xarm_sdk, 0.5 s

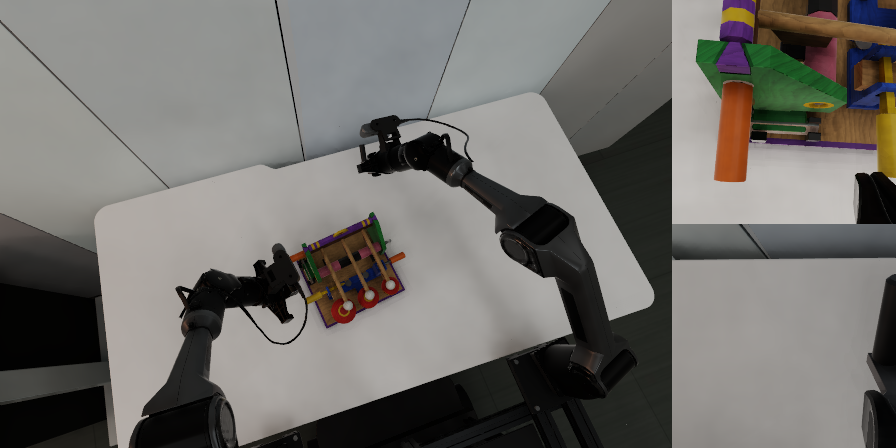R 560 -104 101, 39 26 -88, 8 -97 -25, 19. L 328 170 103, -5 -55 -84, -97 -18 18, 0. Camera 197 119 916, 29 -10 -95, -33 -94 0
right.set_servo_cartesian([559.5, -103.7, 101.3, -164.3, -23.6, -1.5])
right.set_gripper_position(165)
left.set_servo_cartesian([328.2, 169.6, 103.3, 168.0, -31.3, -72.9])
left.set_gripper_position(0)

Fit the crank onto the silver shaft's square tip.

right.set_servo_cartesian([533.8, -101.5, 131.8, -160.1, -15.2, -15.0])
right.set_gripper_position(0)
left.set_servo_cartesian([297.3, 178.2, 68.0, 160.4, -29.3, -68.5])
